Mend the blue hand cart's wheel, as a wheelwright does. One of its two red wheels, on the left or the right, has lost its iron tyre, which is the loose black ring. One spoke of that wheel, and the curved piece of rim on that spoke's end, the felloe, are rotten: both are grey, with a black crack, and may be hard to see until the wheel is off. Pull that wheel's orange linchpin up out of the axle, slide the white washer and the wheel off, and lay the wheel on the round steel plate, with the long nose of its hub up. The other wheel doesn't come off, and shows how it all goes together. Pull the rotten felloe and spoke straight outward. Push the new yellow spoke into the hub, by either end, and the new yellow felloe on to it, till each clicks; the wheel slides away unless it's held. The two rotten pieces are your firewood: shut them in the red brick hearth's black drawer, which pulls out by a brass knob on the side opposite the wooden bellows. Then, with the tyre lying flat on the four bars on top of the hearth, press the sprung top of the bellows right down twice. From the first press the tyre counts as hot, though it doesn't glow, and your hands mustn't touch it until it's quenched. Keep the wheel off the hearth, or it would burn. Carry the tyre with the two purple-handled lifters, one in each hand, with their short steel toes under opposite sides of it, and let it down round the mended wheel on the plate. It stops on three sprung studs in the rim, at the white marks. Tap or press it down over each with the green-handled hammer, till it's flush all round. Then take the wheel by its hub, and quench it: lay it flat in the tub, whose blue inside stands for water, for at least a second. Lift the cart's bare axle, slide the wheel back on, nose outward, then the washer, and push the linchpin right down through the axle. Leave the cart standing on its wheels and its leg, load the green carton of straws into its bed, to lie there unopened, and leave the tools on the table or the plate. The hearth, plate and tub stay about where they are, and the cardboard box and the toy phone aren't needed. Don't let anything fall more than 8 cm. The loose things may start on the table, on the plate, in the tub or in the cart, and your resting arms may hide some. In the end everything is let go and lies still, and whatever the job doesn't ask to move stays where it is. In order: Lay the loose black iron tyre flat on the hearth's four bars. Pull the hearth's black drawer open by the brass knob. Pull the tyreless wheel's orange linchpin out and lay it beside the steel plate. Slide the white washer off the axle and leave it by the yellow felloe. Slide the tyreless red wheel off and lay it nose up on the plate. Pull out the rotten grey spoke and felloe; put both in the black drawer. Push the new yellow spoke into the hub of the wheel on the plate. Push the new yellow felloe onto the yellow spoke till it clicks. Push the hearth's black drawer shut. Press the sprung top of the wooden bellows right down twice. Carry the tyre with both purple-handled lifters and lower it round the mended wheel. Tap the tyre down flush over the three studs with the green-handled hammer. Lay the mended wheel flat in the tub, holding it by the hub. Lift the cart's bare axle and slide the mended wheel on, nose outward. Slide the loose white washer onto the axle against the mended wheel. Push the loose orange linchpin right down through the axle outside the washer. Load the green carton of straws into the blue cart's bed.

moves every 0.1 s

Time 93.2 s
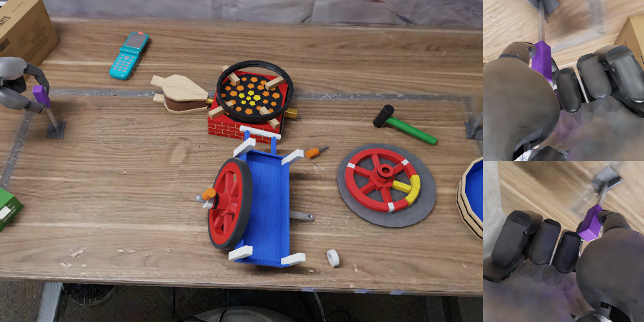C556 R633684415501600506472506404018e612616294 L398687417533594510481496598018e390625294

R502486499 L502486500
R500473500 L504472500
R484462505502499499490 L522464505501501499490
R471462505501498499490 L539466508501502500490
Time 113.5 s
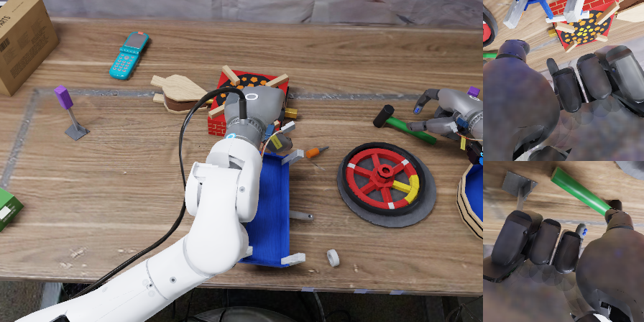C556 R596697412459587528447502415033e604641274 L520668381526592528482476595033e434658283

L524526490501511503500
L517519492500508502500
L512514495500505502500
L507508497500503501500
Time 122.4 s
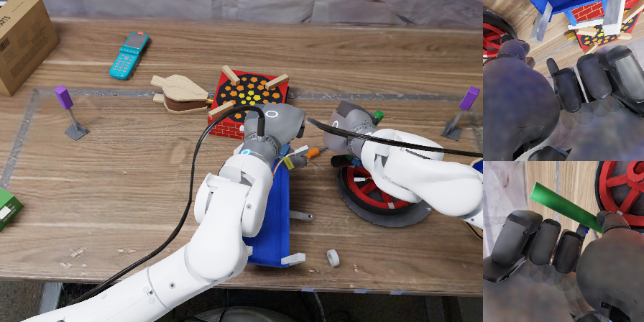C556 R558687387554575538548509413015e616623279 L526675378526593526493475597033e433658282

R525486468496501495490
R531494459494502494490
R531495458494502495490
R528495461495501495490
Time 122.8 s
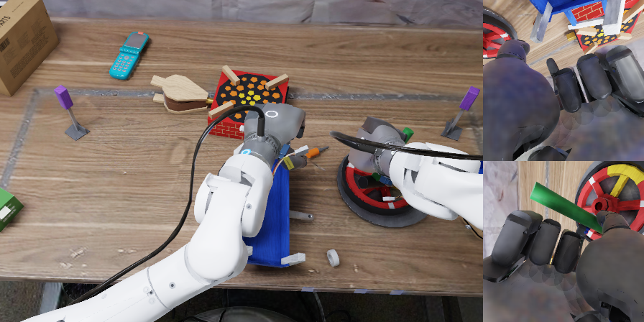C556 R569683371560574530545500411015e623611271 L526675378526593526493475597033e433658282

R527495463496501495490e512465478
R517506475497501497490e506486484
R509518486498500498490
R503521493
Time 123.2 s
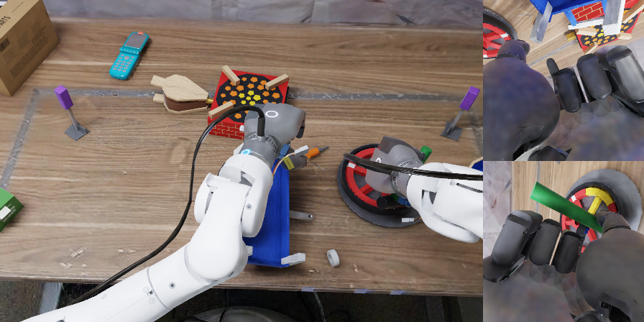C556 R575686363563573528545495411015e626604266 L526675378526593526493475597033e433658282

R501517497
R499514498
R499513498e496518494
R500509498e497515495
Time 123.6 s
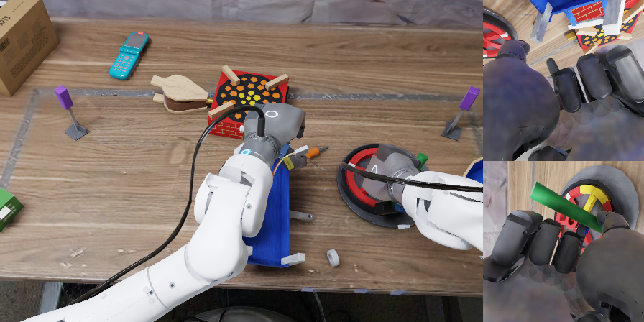C556 R575691363563573528545495411015e625609265 L526675378526593526493475597033e433658282

R501505498
R501492499
R501483499
R501479501
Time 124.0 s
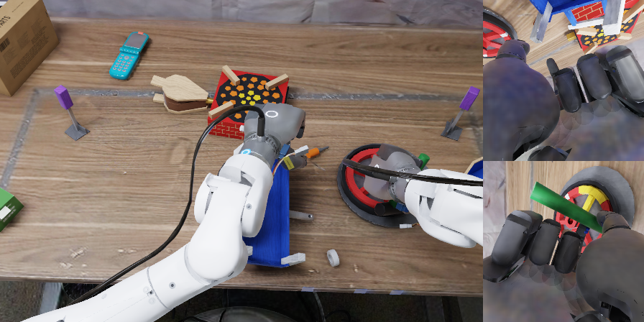C556 R575688362562574526545494411015e625608264 L526675378526593526493475597033e433658282

R501481503e500499496
R501489502e499505496
R500497500
R501501499
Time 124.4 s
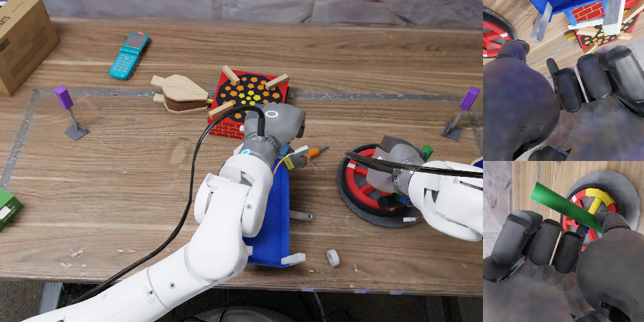C556 R575684363563573527545495411015e626607263 L526675378526593526493475597033e433658282

hold
hold
R504498505501505505490
R507496510502510510490
R512492517504514514490e499507489
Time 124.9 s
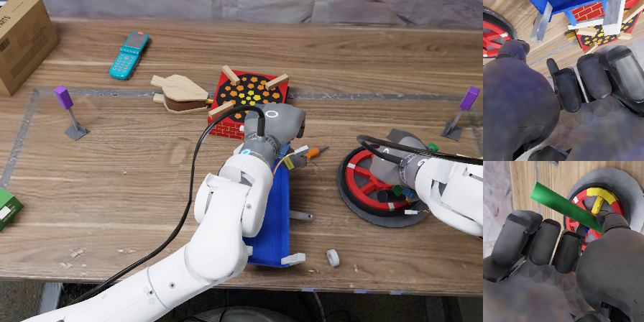C556 R576682365557579523537501407015e626607262 L526675378526593526493475597033e433658282

R513491519505516516490e497517485
R514493520505517518490
R514496521504517519490
R515498523504517518490e489537488
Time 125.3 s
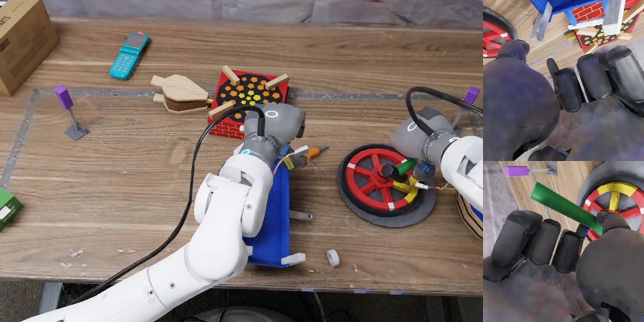C556 R581680374541590518513514402015e624615257 L526675378526593526493475597033e433658282

R515499524505517518490e485541490
R514502525505517519490
R516502526505517519490
R515502527505517519490
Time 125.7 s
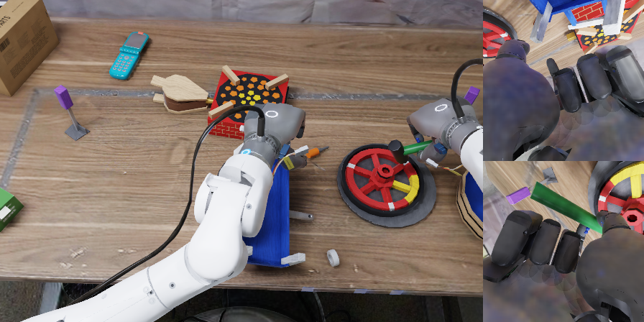C556 R587681383520597517485520403015e618628255 L526675378526593526493475597033e433658282

R515502527505517519490
R514502527505517519490
R514503527505517518490
R513508526505517518490
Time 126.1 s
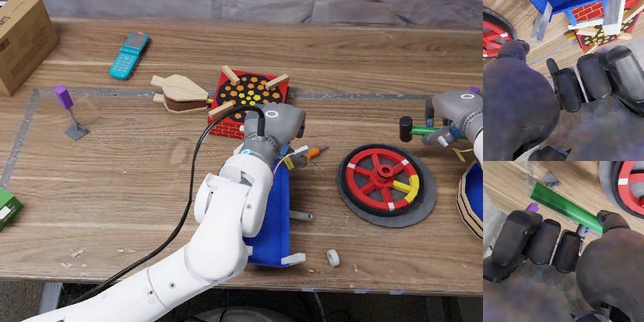C556 R593682393499598522457519412015e611638257 L526675378526593526493475597033e433658282

R512513525504516519490
R511520523504516519490
R511524523505517519490
R509529520504516518490
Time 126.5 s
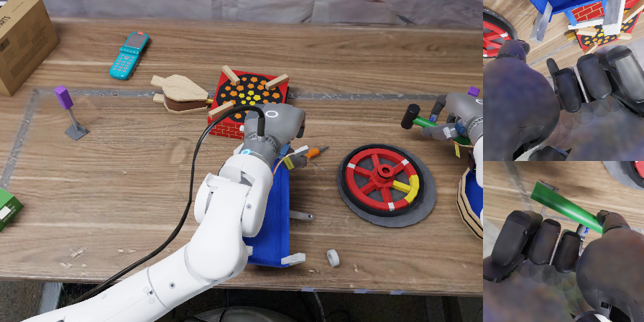C556 R598691402479593532434510426015e601647261 L526675378526593526493475597033e433658282

R508530518503515517490
R506528514503511512490
R505527510502508508490
R503522506501504505490
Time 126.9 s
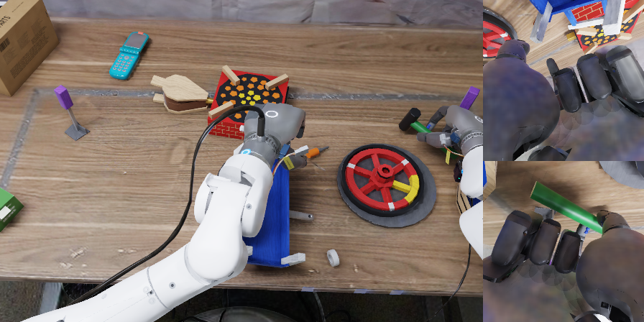C556 R601702407470587539423502437015e593653265 L526675378526593526493475597033e433658282

R500517503
R499508502
R498502501
R498499501
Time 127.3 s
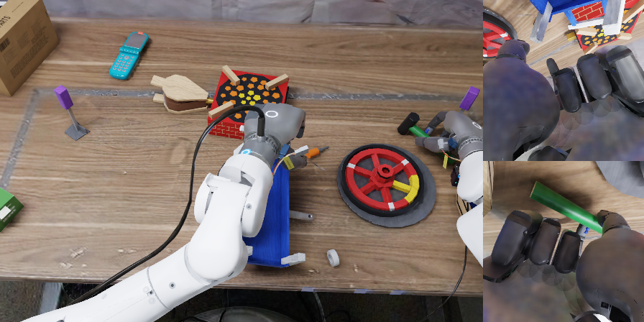C556 R601706407470587539422501437015e591653265 L526675378526593526493475597033e433658282

R498499501
R498499501
R498499501
R498499501
R498499501
R499499501
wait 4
R500500500500500499521
R500500500500500499521
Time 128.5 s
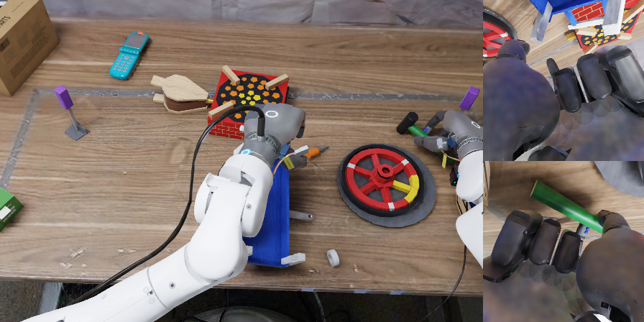C556 R601705407470587539422501437023e591653265 L526675378526593526493475597033e433658282

R500500500500500500515
hold
hold
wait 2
R503488495
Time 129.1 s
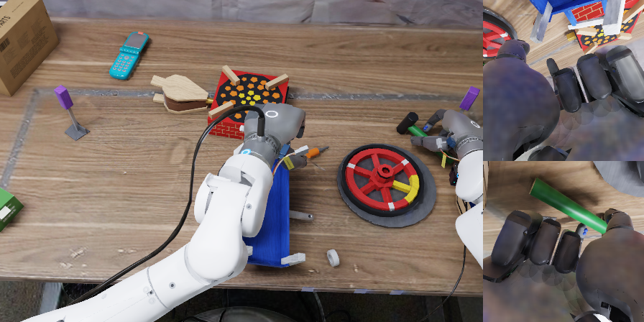C556 R601705407469587539423501437032e592653265 L526675378526593526493475597033e433658282

R505475491
R494474480497495495500
R480480469494489491500
R467488463493486489500
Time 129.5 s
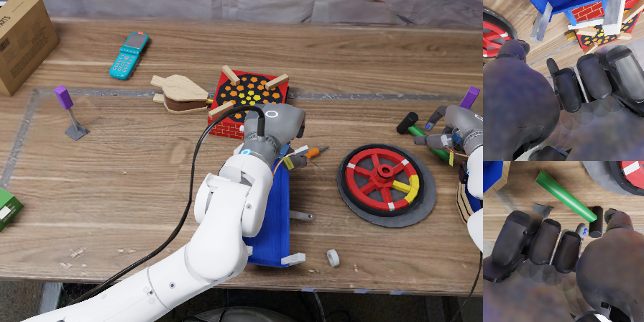C556 R596695399473591531429503430032e597651259 L526675378526593526493475597033e433658282

R463494461492485489500
R462497462492486490500
R467496466493487490500
R472497471494489492500
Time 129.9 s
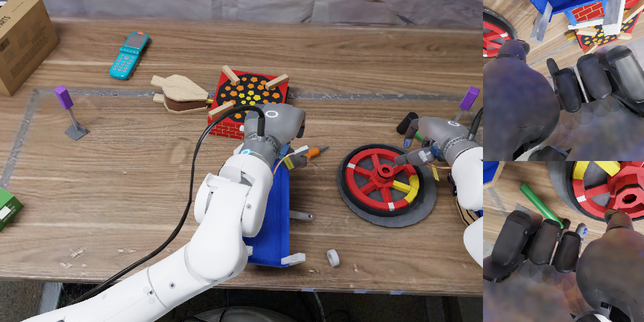C556 R582693386481597517444504417032e603646253 L526675378526593526493475597033e433658282

R476498476495491493500
R483499482496493495500
R486499486497495496500
R494500492499498498500
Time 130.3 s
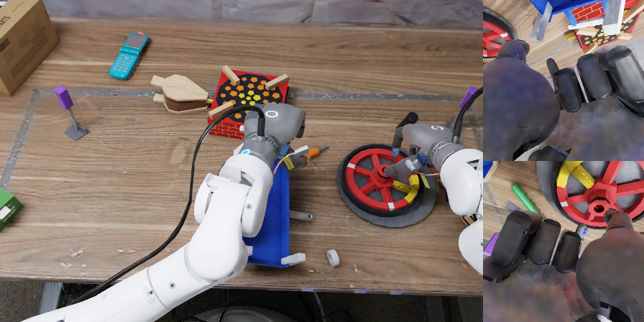C556 R576692380486598511451503413032e606644252 L526675378526593526493475597033e433658282

R497501496
R500502498e504496500
Re504496501
hold
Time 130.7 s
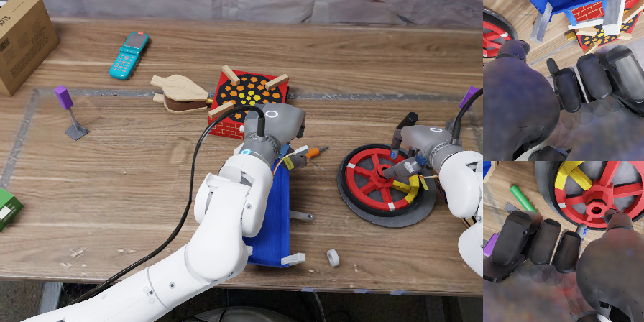C556 R575692379486598511451503413032e607643252 L526675378526593526493475597033e433658282

hold
hold
hold
R500509500500499500515
R500517500500499499515
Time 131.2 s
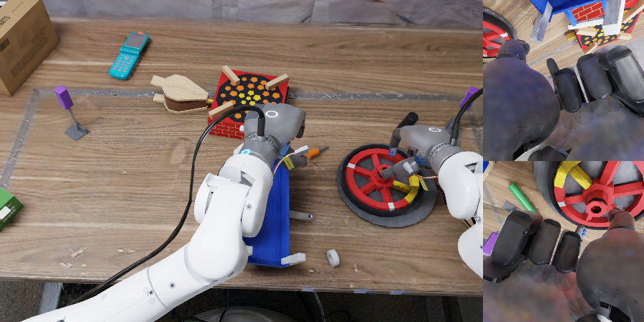C556 R575693380486598512452504412042e607643252 L526675378526593526493475597033e433658282

R500522499498500499507
R498522499
R498516501
R499513501
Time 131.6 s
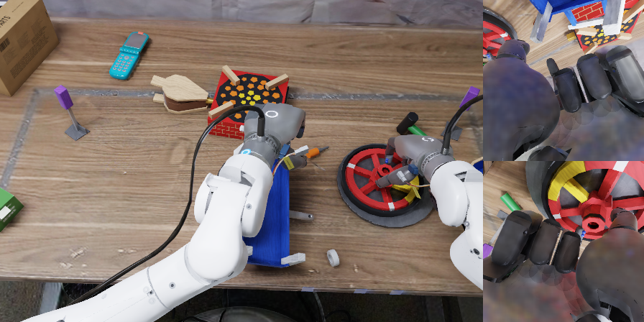C556 R575701380487599510452503412045e605644252 L526675378526593526493475597033e433658282

R499507500
R500503500
hold
hold
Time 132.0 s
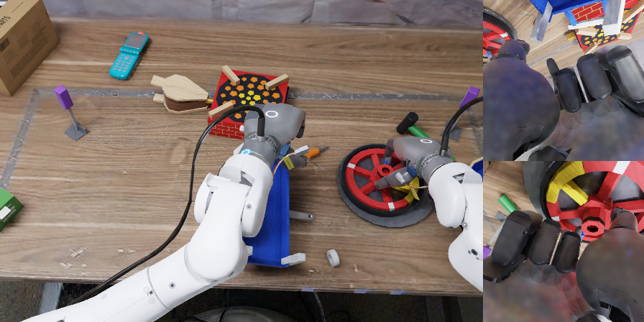C556 R575702380487599510452503412045e605645252 L526675378526593526493475597033e433658282

R500501500500500500460
R500501500500500500460
R500501500500500500474
R500501500500500500474
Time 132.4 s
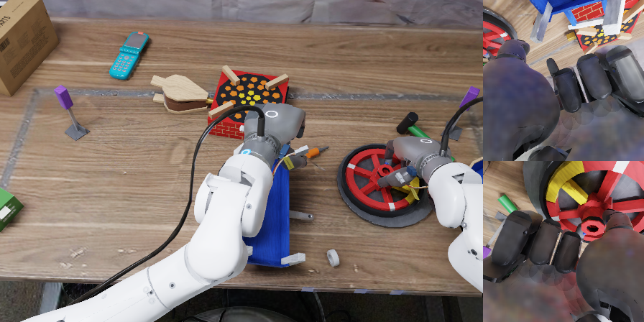C556 R575702380487599510452503412029e605645252 L526675378526593526493475597033e433658282

R500501499500500500474
R500487499
R500473499
R515461499501505500490
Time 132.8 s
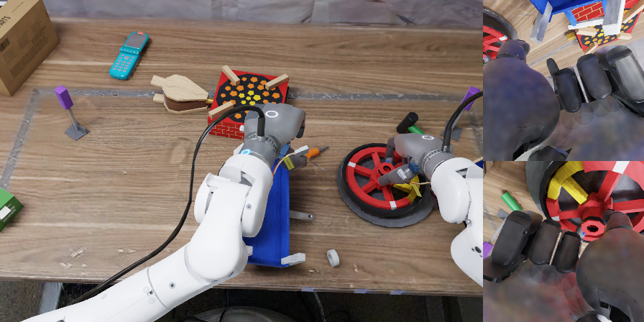C556 R575696379487599509451501413029e606644252 L526675378526593526493475597033e433658282

R529458497502509500490
R543465493502512500490
R550473489501513500490
R557485487500514499490
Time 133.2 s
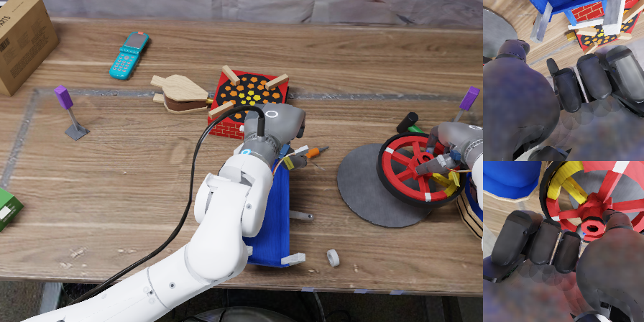C556 R592684375488598513437502422029e609640247 L526675378526593526493475597033e433658282

R558491487500514499490
R558496486500514500490
R559498486500515500490
R559501486500515500490
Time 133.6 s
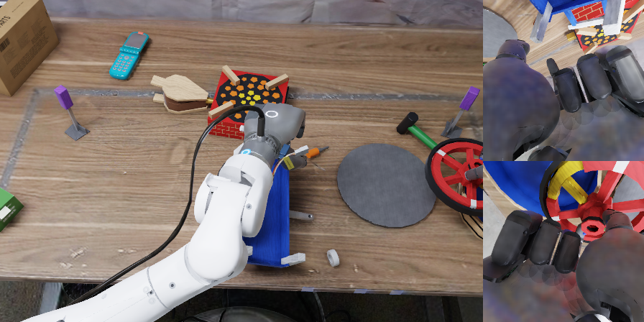C556 R614683370491599514424502436028e610639242 L526675378526593526493475597033e433658282

R558503486500515500490
R556511486500515500490
R553517487500515500490e498501496
R535524491500511500490e497503498
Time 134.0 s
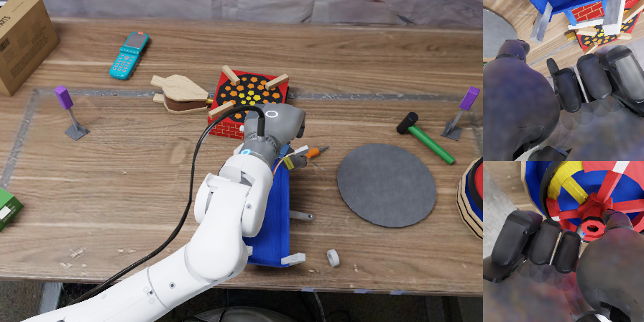C556 R634689364494599516412502452028e609640239 L526675378526593526493475597033e433658282

R519526495500506499490
R505528498
R501526499
R500520501
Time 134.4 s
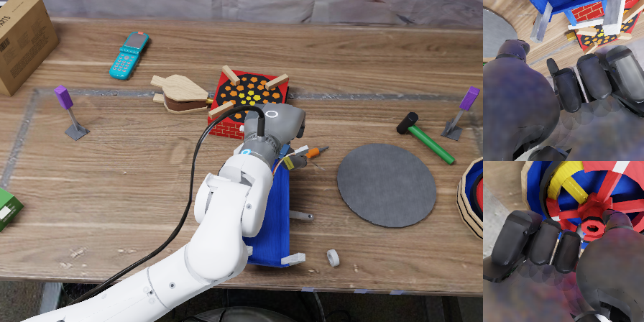C556 R637699363495599516411503455028e606642239 L526675378526593526493475597033e433658282

R500516501
R500508501
hold
hold
